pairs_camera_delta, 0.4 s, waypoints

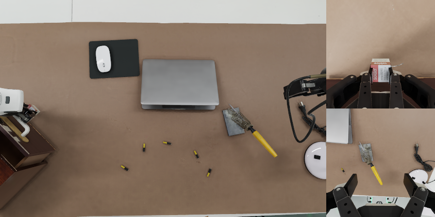R 377 -38 571, -1 19 98, 100 -9 2, 88. L -501 7 789, -1 15 99, 73 68 -9, 30. Camera 866, 2 -12 -99

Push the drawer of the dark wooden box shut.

L: position x=-32 y=+38 z=-15 rotation rx=+1.3 ry=-0.2 rz=+0.5 grip=-30
